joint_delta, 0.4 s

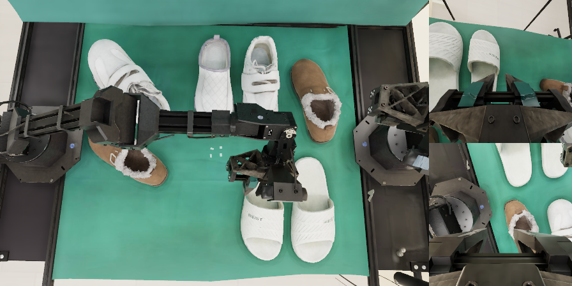R joints 0 -42 36 0 96 -76, 1 -324 249, 1 1 -100, 25 97 1, 37. L joints 0 58 -56 -36 101 83, -125 -80 90, -58 23 -78, 3 96 26, 25. Camera -149 10 767, 21 0 -98, 1 -100 0

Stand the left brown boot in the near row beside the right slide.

R500500500500500500501 L498299793551401390501
